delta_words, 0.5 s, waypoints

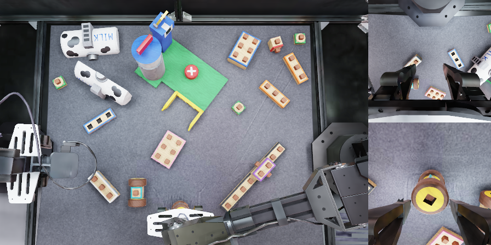R -8 763 -148, 0 100 0, -100 0 -4, 53. L -314 653 -9, 1 100 0, 1 0 100, 54. Camera 844, 0 99 12, 100 0 0

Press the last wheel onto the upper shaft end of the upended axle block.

R left 3 up 16 near 2 tipnear 1 tipleft 1 open 1 L right 0 tipaway 0 open 1
